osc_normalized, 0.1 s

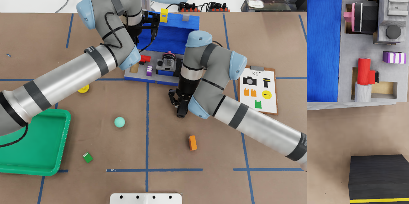R 440 -144 39, -48 8 -87, -17 -98 0, 33. L 692 52 117, 0 1 -100, -99 12 0, 64. Camera 186 -24 821, 35 0 -94, 0 -100 0

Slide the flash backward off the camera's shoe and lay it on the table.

[0.000, 0.000, 0.000, 0.000, 0.000, 0.000, 1.00, -0.001, 0.000, -0.062, 0.000, -0.010, -0.007, -0.14]
